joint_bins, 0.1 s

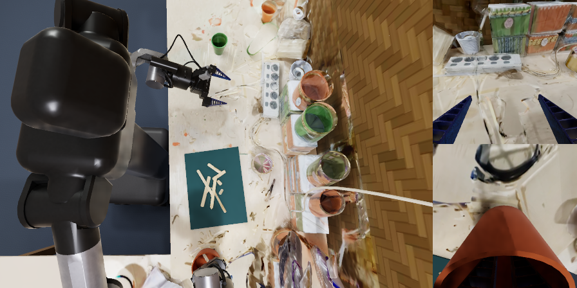R joints -14 -67 16 -91 -70 80 -25, 287 -435 49, 0 0 -100, -82 -58 0, 20. L joints 33 15 -11 -116 15 2 94, 334 228 84, 95 -12 -30, -12 -99 3, 103. Camera 309 -190 1102, -1 19 -98, 100 4 0

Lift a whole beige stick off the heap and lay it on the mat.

128 128 128 128 128 128 128 61 128 128 128 128 128 128 128 255
